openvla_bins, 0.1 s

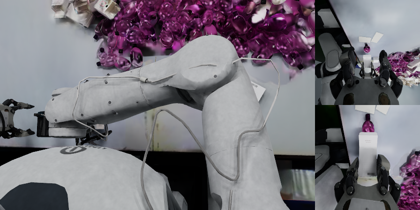R -201 49 842, -6 12 99, -1 -99 12, 51. L -388 44 851, 48 9 87, 0 -99 10, 68. Camera 854, -21 -11 -97

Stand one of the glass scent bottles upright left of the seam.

139 125 123 123 123 118 101 135 128 129 128 128 128 145
